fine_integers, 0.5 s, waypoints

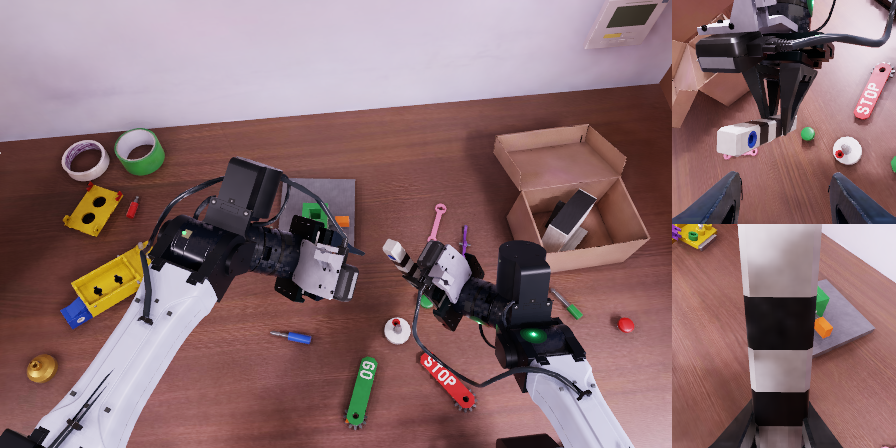R 292 -133 175, 60 67 -44, 78 -60 15, 20. L 268 -31 278, -3 -82 -57, -82 34 -45, 42. Camera -1 1 919, 47 -3 -88, -9 -100 -2
29195,-13318,17493,-21028,-11586,-14176,1966,26814,-3090,27842,11239,-21746,11104,4248

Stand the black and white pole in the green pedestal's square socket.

27679,-9480,20423,-17068,-15855,-16205,0,26703,-3073,27630,11247,-21702,11028,4197
